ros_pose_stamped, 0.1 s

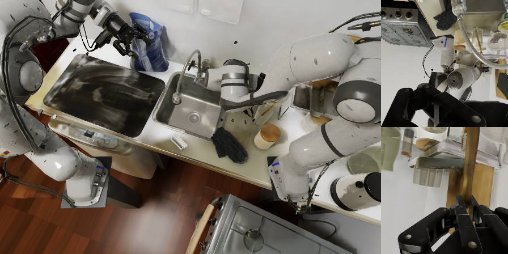R 297 -401 263, 8 -95 -29, 98 13 -15, 13. L 406 168 366, -48 -73 -49, 86 -51 -9, 89. Camera -245 -2 1070, 41 -1 -91, -2 -100 0
right_pose: {position: {x: 0.2969, y: -0.4006, z: 0.2628}, orientation: {x: 0.497, y: 0.632, z: -0.434, w: 0.405}}
right_gripper: {position: 0.0129}
left_pose: {position: {x: 0.4061, y: 0.1680, z: 0.3664}, orientation: {x: 0.739, y: 0.448, z: -0.455, w: 0.217}}
left_gripper: {position: 0.0888}

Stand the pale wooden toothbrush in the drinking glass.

right_pose: {position: {x: 0.3158, y: -0.4066, z: 0.2280}, orientation: {x: 0.465, y: 0.587, z: -0.491, w: 0.445}}
right_gripper: {position: 0.0002}
left_pose: {position: {x: 0.4061, y: 0.1680, z: 0.3664}, orientation: {x: 0.739, y: 0.448, z: -0.454, w: 0.217}}
